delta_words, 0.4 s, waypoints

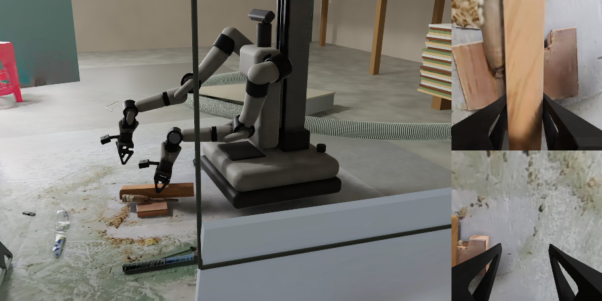R -467 743 1925, -20 98 2, -31 -9 95, 68. L -285 813 1761, -32 95 -2, -7 0 100, 43. Base. Camera 882, 0 34 94, 100 0 0

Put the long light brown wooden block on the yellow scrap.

R right 0 tipaway 0 close 1 L left 3 up 52 tipaway 0 close 43 B500500500
